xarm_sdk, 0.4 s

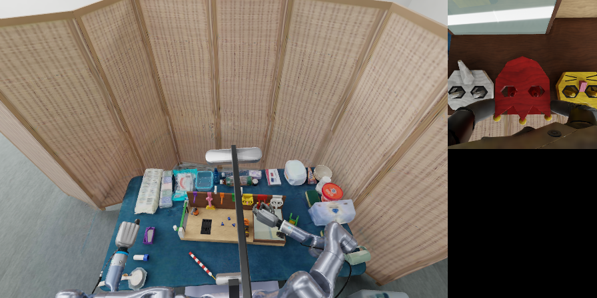R 456 -195 192, 86 -10 -51, 12 99 1, 62, tips -15 88 131, -23 143 135, -28 81 85, -45 82 78, -63 85 73. L 340 468 236, 47 21 -86, 86 -31 40, 71, tips -1 80 135, 12 144 149, 16 84 79, 34 90 74, 51 88 66. Camera -105 22 1252, 69 -2 -73, -5 -100 -2
right.set_servo_cartesian([456.5, -195.2, 192.2, 179.1, 59.5, 172.4])
right.set_gripper_position(506)
right.move_thumb(-15.2, 87.6, 131.4)
right.move_index(-22.9, 143.2, 134.9)
right.move_middle(-28.2, 81.5, 85.3)
right.move_ring(-45.0, 82.3, 77.6)
right.move_little(-63.1, 85.1, 72.5)
left.set_servo_cartesian([339.8, 468.3, 236.3, 154.9, -18.9, 78.8])
left.set_gripper_position(585)
left.move_thumb(-1.3, 79.7, 135.1)
left.move_index(12.0, 143.6, 149.1)
left.move_middle(16.2, 84.1, 79.2)
left.move_ring(34.1, 89.5, 73.6)
left.move_little(51.4, 87.7, 66.4)

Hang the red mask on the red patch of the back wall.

right.set_servo_cartesian([457.5, -194.1, 194.3, 179.1, 59.9, 172.5])
right.set_gripper_position(141)
right.move_thumb(-15.3, 87.2, 131.7)
left.set_servo_cartesian([325.6, 466.3, 243.4, 156.1, -20.5, 76.1])
left.set_gripper_position(634)
left.move_thumb(-1.5, 80.5, 134.4)
left.move_index(12.0, 143.3, 149.1)
